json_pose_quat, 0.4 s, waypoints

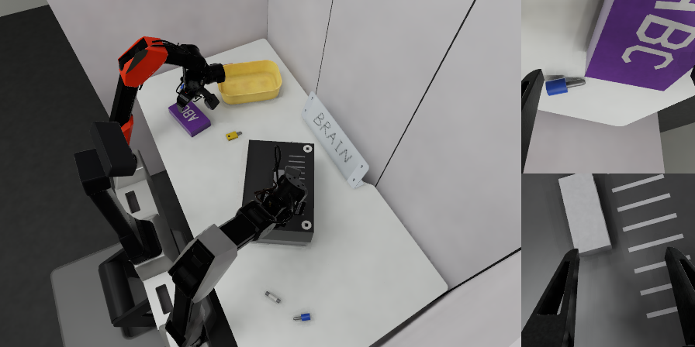R 393 -150 182, 47 59 -65, 72 -69 -10, 55. L 298 397 72, -12 30 -95, -86 -51 -5, 102. Camera 107 -571 1157, 23 45 -86, 90 -45 0
{"right": {"position": [0.393, -0.150, 0.182], "rotation": [0.205, -0.845, -0.336, -0.361], "gripper": 0.055}, "left": {"position": [0.298, 0.397, 0.072], "rotation": [0.101, -0.860, 0.483, 0.126], "gripper": 0.102}}

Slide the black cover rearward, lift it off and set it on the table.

{"right": {"position": [0.406, -0.097, 0.166], "rotation": [0.228, -0.776, -0.433, -0.398], "gripper": 0.056}, "left": {"position": [0.283, 0.365, 0.068], "rotation": [0.105, -0.788, 0.591, 0.134], "gripper": 0.103}}
